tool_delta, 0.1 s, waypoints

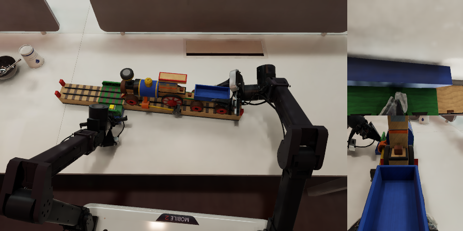R 153 742 447, -96 27 11, 12 0 99, 52. L -267 834 407, -10 71 69, -99 0 -15, 0. Camera 878, 0 90 44, 100 0 0

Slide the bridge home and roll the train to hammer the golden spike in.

R497499489500502501459
